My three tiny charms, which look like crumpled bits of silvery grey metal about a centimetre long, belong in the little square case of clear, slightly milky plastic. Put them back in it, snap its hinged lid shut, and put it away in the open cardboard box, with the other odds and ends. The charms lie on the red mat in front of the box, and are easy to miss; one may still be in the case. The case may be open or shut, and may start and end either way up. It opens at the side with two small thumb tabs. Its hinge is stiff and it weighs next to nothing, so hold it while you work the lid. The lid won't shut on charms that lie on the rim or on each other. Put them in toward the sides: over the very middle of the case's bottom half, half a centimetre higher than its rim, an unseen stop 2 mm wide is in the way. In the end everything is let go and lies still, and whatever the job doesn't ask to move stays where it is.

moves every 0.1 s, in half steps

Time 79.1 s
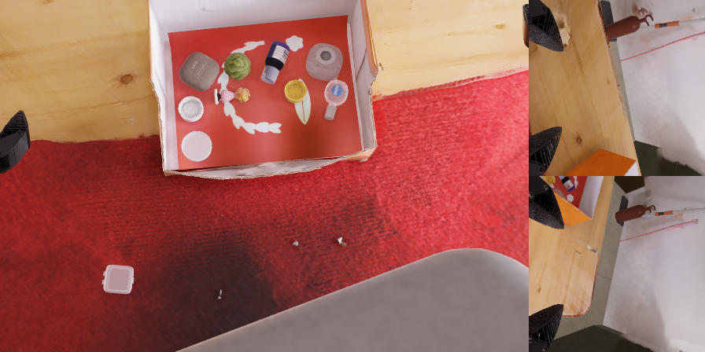C576 R576664346468558575592500539093e577660230 L412699327514557581598502482093e438661199

R483508488 L502502496
R464516479500498500500 L505504490500504500500
R446524469500492500500 L509506485500508500500e466490473
R445526465500492500500e500502450 L508508481500510500500e455486466
R445530463498490502500e512500449 L508510475500516502500
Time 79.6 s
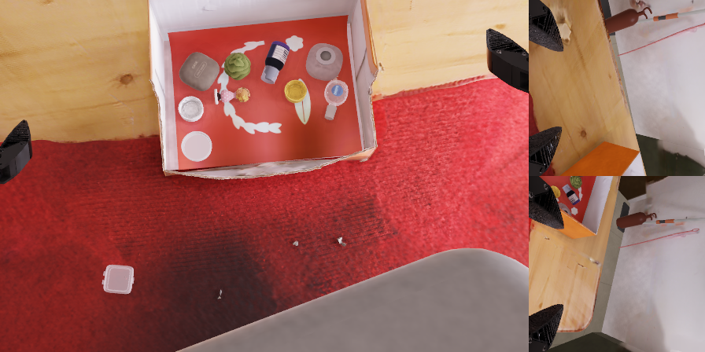C576 R566669340465557574590500543093e574661221 L414700324520556580597501476093e432659195

R445528463498486500500 L512512475500518500500
R445528465500484498493 L508514475498520500493
R443528463500484500493 L506512476498522500493e451480482
R443530461498484502492e528492458 L506510476500522500492e451478482
R443528463498484502495e539490463 L508514475500522500495
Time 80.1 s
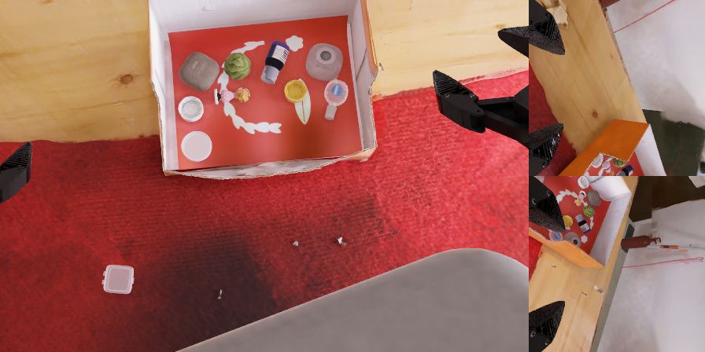C576 R552676331455557569584500555085e577660210 L417702318535556575590501457085e423655190

R449528463498482498495 L512516475498522498495
R445528463498482498500 L510514475498522498500
R445530463498482500495 L510512477500522500495
R445530463498484500500e532488475 L510512475500522500500
R445530463498484500495e540486479 L512512475500522498495
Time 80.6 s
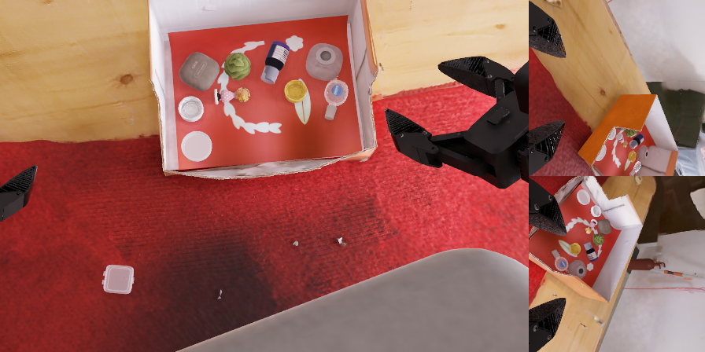C576 R538682323445558561574500567079e582658204 L420704312551555567580500440079e417652190

R445528461500482498500 L510514477498522500500
R445530463498482500495 L510514477498522500495
R445532461498482500500 L510508479500522498500
R447528463500484500495e529490494 L510510477500522498495
R447530461498484500500e530490499 L510510479500522500500
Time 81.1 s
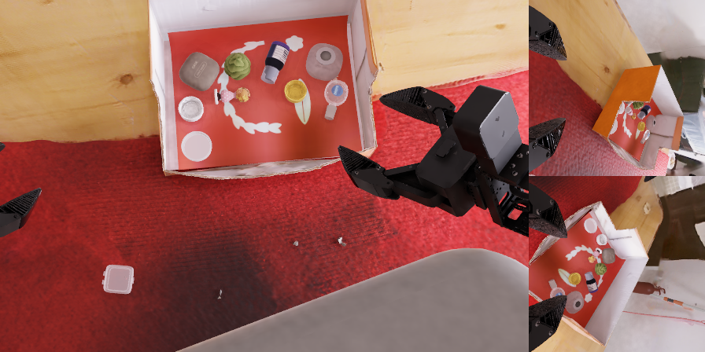C576 R524689314437557552563499577073e587656201 L423707306564554555566499425073e412650192

R447530461498482498495 L510510479500522500495
R445530463498482500500 L512510479500522498500
R445530463498482500495 L512510479500520498495
R445528465500484498500 L510510479500520498500
R445526467500484498495 L510508479500522500495
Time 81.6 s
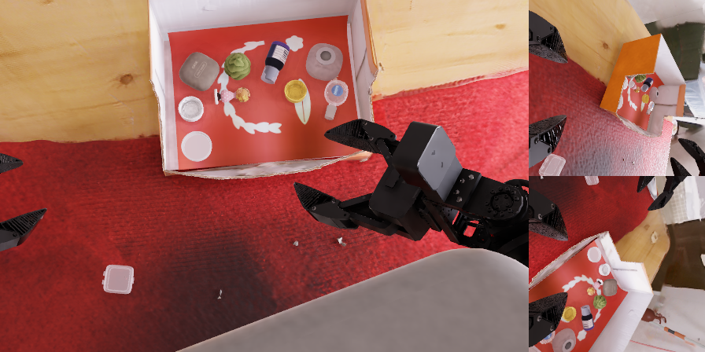C576 R509696305430558542551499586067e589655201 L427709300574553541549499413067e408648197

R445526465498482500500e513500517 L510510481500522500500
R447526465500482500495e512500521 L510510479500522498495
R447526465500482500500 L510510479500522498500
R445528465500482500495 L510508481500522500495
R445526467500484500500 L512508481500522500500
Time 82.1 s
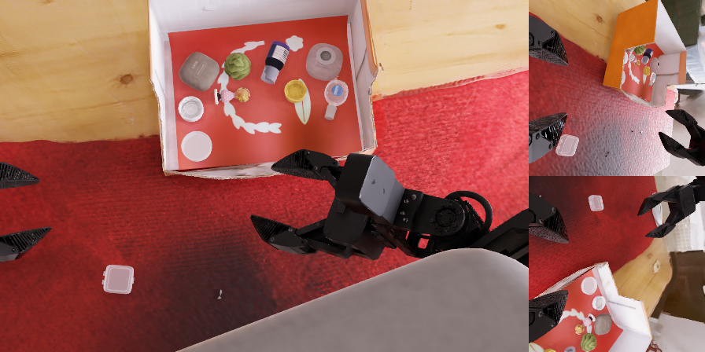C576 R495702296424558530537500593061e590656206 L429711294582552526530499405061e406648204

R447526465500484498495 L510510479500522498495
R445524467500482500500 L510510479500522498500
R443524467500482500495 L510510481500522498495
R445526467500484500500 L510508481500522500500
R441524465500484500495 L512508483500520500495e485486535
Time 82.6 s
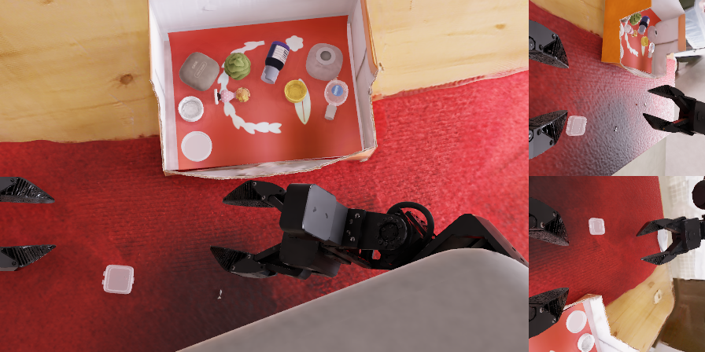C576 R482709287421559519523499597055e587658210 L432713289586551509511499401055e406647212

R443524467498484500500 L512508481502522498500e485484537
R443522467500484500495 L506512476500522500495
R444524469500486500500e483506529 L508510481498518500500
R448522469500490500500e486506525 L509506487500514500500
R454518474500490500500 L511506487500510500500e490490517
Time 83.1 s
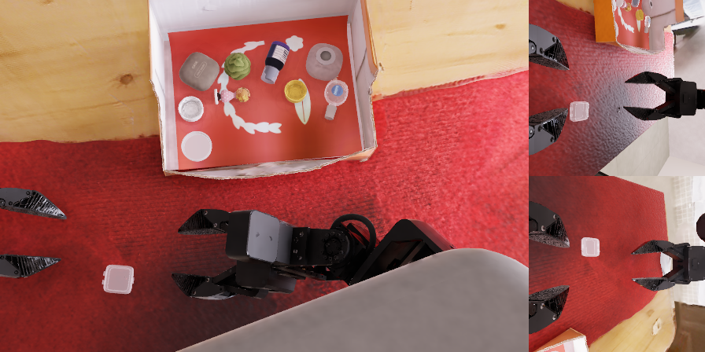C576 R469716279420559509511500599050e582659216 L435714284587550496495500400050e405646219

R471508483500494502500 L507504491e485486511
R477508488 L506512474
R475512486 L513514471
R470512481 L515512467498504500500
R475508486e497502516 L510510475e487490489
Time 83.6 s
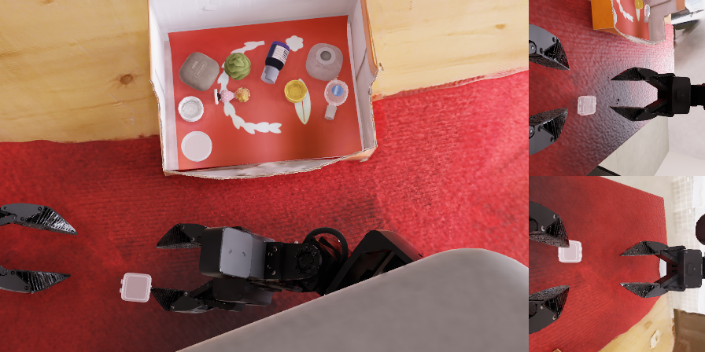C576 R462718275419558508510500600050e579660217 L437716279587550494493500400050e402644216

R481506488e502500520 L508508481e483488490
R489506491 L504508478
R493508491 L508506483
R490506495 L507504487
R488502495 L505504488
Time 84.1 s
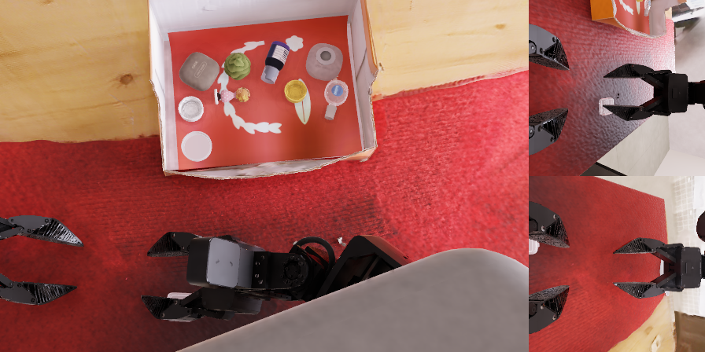C576 R459720273419559508509500600050e578660219 L439718276586550493492500400050e400643213

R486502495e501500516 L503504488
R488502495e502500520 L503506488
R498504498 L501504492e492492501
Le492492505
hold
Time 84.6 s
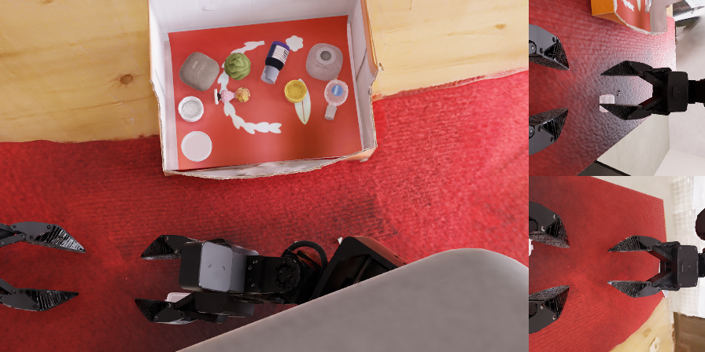C576 R457720272419558508509500600050e579660221 L440719274586550493492499400050e399642212

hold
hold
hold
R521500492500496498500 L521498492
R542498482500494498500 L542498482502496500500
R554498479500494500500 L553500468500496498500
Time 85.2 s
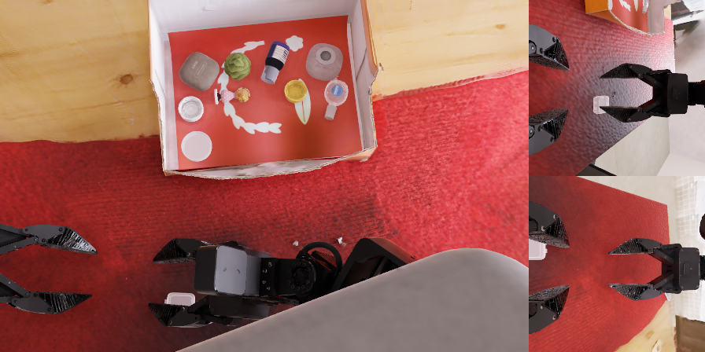C576 R463720270419559506506499600050e583659220 L445718273587550496495500400050e398641208

R552498476500494500500 L549500464498496500500
R531500487 L530500479
R523498486 L526498482
R527494484498498502500 L527498486
R533500487 L530498482
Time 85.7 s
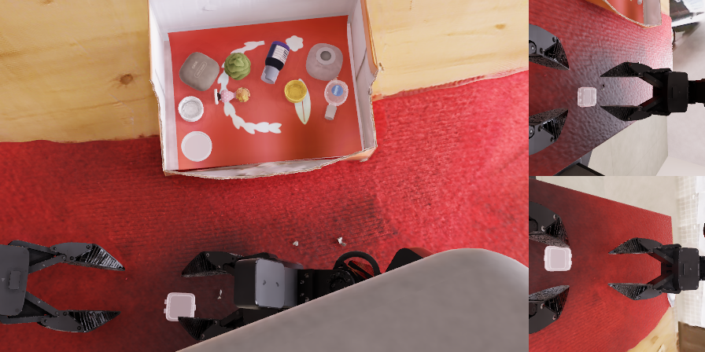C576 R472720266419559503504500600050e592656218 L454718268587550497496500400050e396639202

R525498492 L523500484500500500500
R519498490500498500500 L519500488
R515498491 L515500489
R513500493 L511500493
R511498493 L509500493
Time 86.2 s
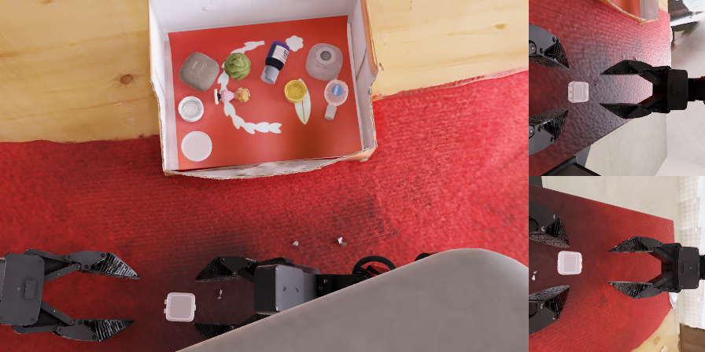C576 R476720265419559502503500600050e596655216 L458718265587550497497500400050e396638199

R510498495 L509500493500498500500
R510498495 L511500493
R510498495 L509500493
R504500496 L504500496
hold
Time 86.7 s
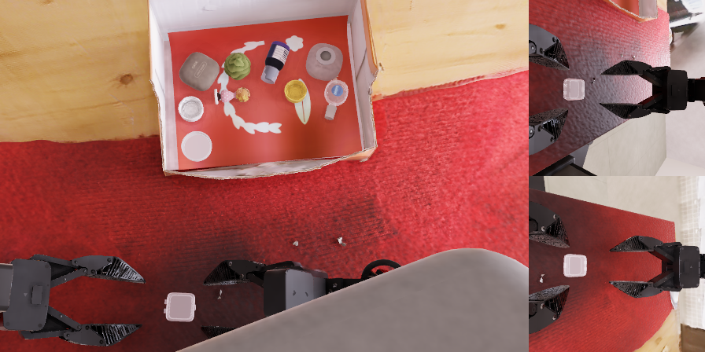C576 R478720264420559502503500600050e597654215 L460718264587549498497500400050e396638198

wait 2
R488508499 L512510499
R476518498 L526518500
R470520499 L534522499
R474518502 L530520499
R480516502 L524518498
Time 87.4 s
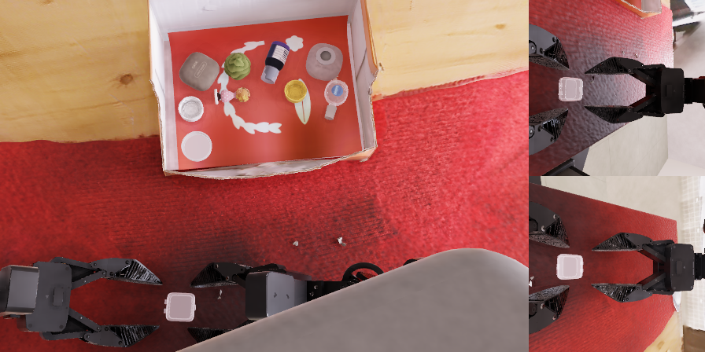C576 R473724263419559502503500600050e593656216 L465722264587550498497500400050e399641198

R488510501 L514510499
R490508501 L512508499
R490508501 L512510501
R490508501 L514510499500502500500
R492504501 L508506499
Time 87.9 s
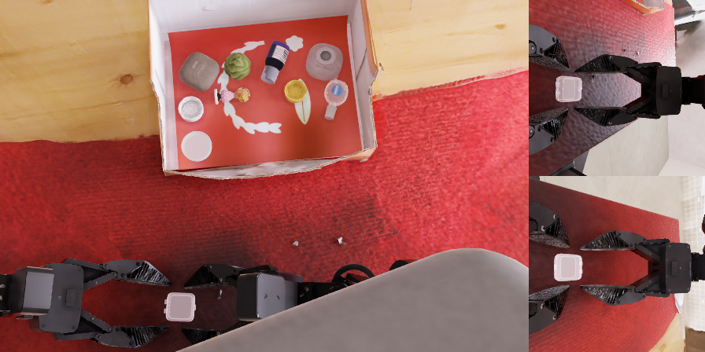C576 R471727263419559502503500600050e591657217 L468725264586550497497500400050e401643199

R494504501 L508504501
R492504501 L508508499
R494504501502502500495 L508504499
R496500502502502500495 L504502498
R498500498500500500492
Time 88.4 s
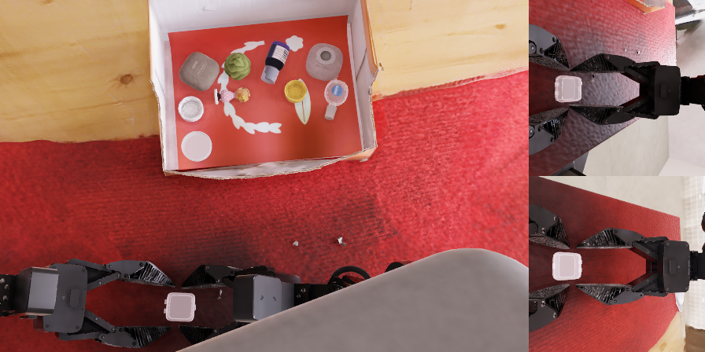C576 R471727264420559503504500600045e590657217 L468726264586550497497500400050e401644199

R498498498500500500492
R498498498500500500492
R498498500500500502492
R498498500500500502492
R500502500500500500492
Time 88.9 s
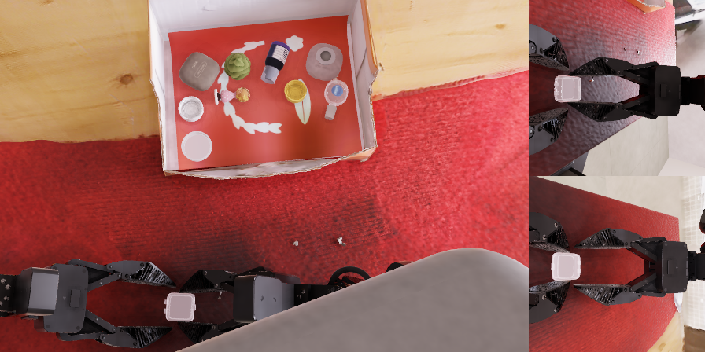C576 R470727264419559503504499600035e590657217 L469726264587550497497500400050e401644199

R500500500500500500492
R500500500500500500495
R500500500500500500495
R502504500500500500506
R504508500
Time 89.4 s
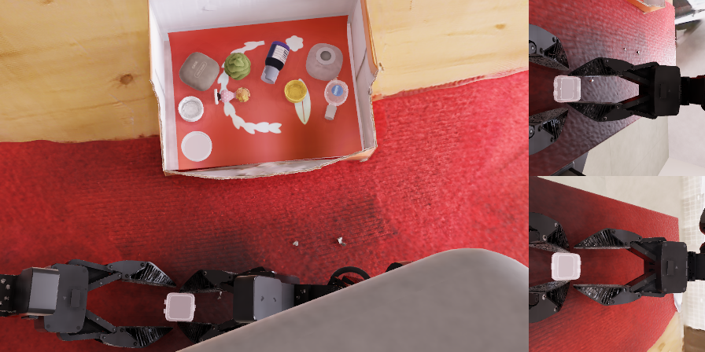C576 R470727264419558503504499600035e590657217 L469726264587550497497500400050e401644199

R504508500
R504508500
R504508500
R506508501
R506508501
R506508501
R506508501
R506508501
R506506501
R506506501
R506508501
R504506500
R504506500
R506506499 L500500500500500500460
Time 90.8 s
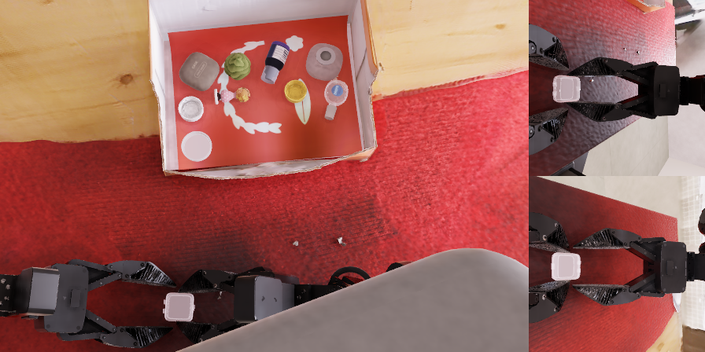C576 R470727264419558503504499600035e590657217 L469726264587550497497500400045e401644199

R506506499 L500500500500500500460
R506506501 L500500500500500500460
R504506500 L500500500500500500467
R504506500 L500500500500500500467
R504506500 L500500500500500500467
R504506498 L500498500501500506490
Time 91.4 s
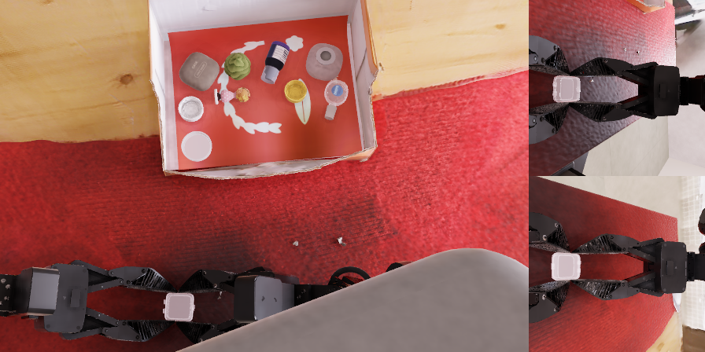C576 R470727264419558503504499600035e590657217 L469726264586551497497500400034e401643199

R504506498 L500498500501500512490
R504506500 L502494500500500520490
R504506500 L502492500502500526490
R504506498 L504490500504502528490
R504506498 L504488500503502530490
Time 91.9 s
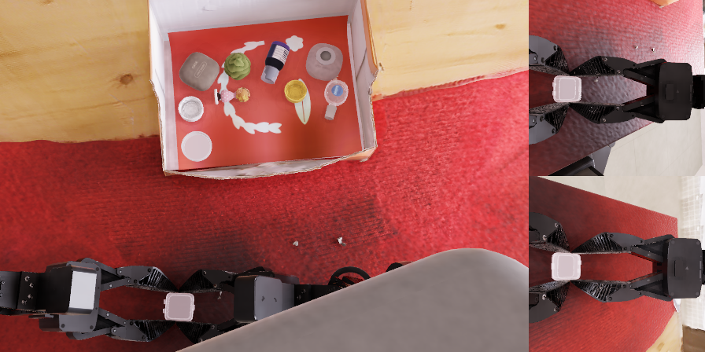C576 R470727264419558503504499600035e590657217 L469726264575566497497500400034e396638196

R504506500 L506486501503500534490
R504506498 L506486501503500536490
R504506498 L508484499503502534490
R506506499 L510484499501502534490
R506508501 L512486501501502530490
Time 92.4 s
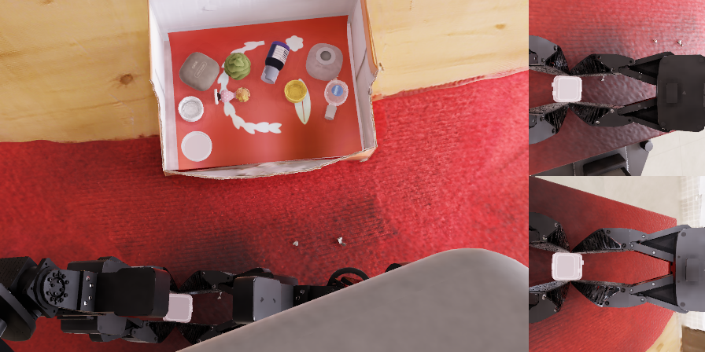C576 R470727263418558503503499600035e589657216 L469724263548588498497500400034e395637197

R508508503 L516486501502502526490
R508508501 L514490501502502518490
R508508501 L514490501501502508490
R508508501 L512492501
R508508501 L512492501
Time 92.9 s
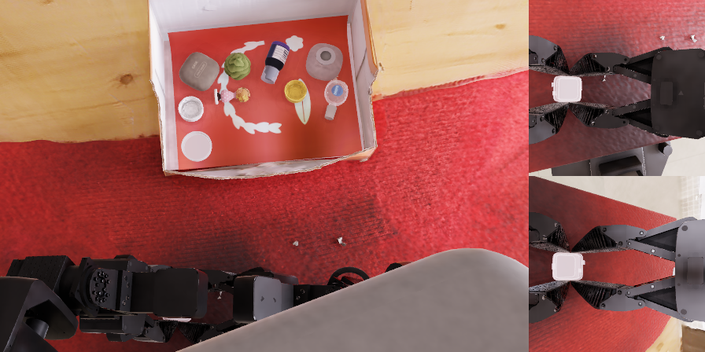C576 R470727264418558503504499600035e589657217 L469724264533594499497500400034e398641201

R508508501 L510492501
R506508499 L510492501
R506508499 L510492501
R506508501 L510494501
R506508501 L510494501
R506508499 L508494501
R506506499 L506496499
R506506499 L504498498
R504506498
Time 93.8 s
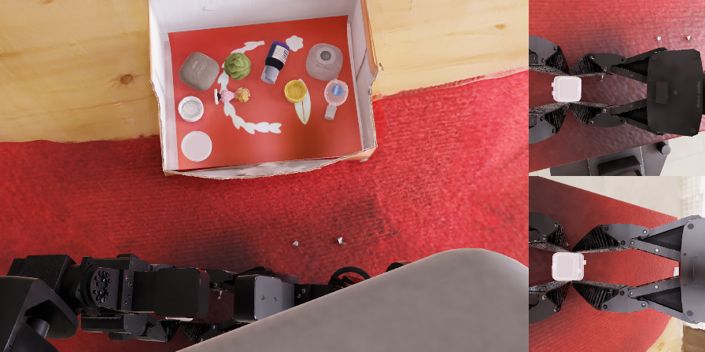C576 R470727264419558503504499600035e590657217 L470723264534594499497500400034e398641201

R504506498
R504504498
R504504498
R502504498
R502504498
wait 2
L498502500500500502514
L498502500500500502513
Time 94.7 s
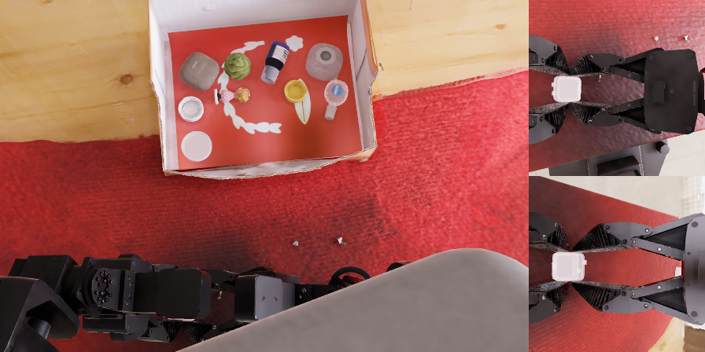C576 R470728264419558503504500600035e590657217 L471722264535594499496500400038e398640201

L486502501499500488511
L466508503500498478505
L445512509500496476500
L451512506498498472500
L455512506498498474500
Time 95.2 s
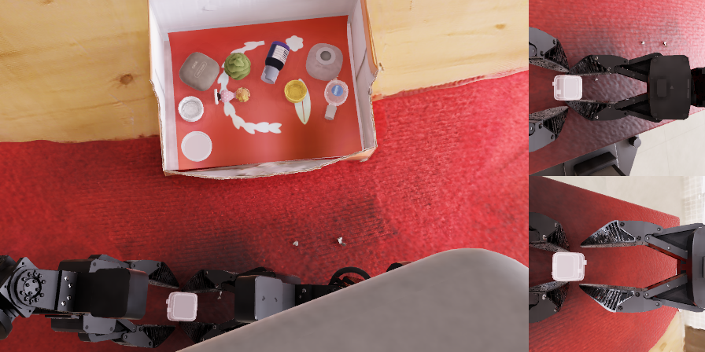C576 R471728264419559504504499600035e590657217 L469722264559581498495501400045e392634196

L461514505498498478500
L474516504499498490460
L480520502498496502460
L494514501500498502464
L494512501500500502483
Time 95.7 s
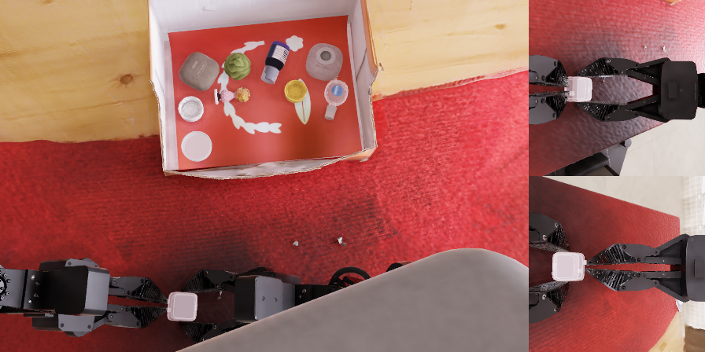C576 R471728264419559504504499600035e590657217 L466724264566576498496501400002e392633196

L492512499
L492512499
L504510498
L514508499
L516500499
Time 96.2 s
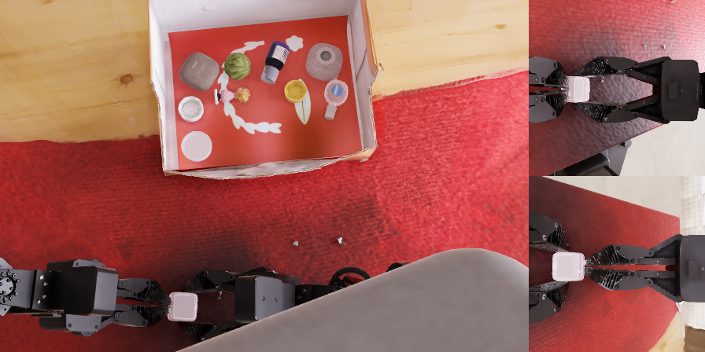C576 R471728264419559503504499600035e590657217 L467725264565576498496500400000e393635196

L512492499
L520486498
L528484498
L532488497
L537490495
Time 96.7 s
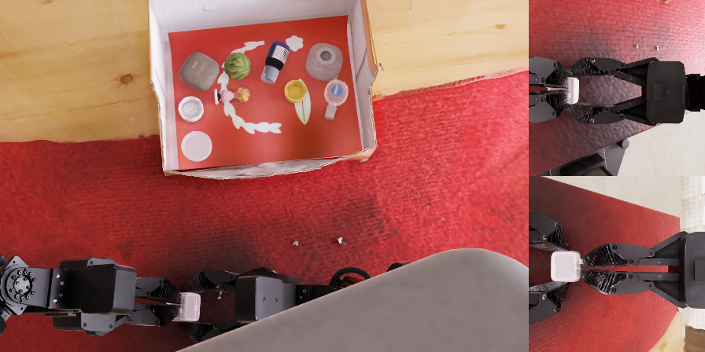C576 R471728264419559503504499600035e590657217 L473722264564577498496500400000e394636196

L535494495
L528498496
L520502498
L518506500
L514508499
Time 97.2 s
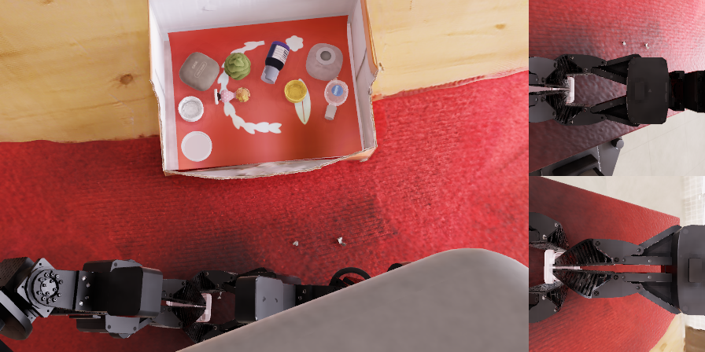C576 R471728264419559503504499600035e590657217 L479722264565576498496501400000e397638196

L510508499
L494496499
L478484500
L464474503
L451474504
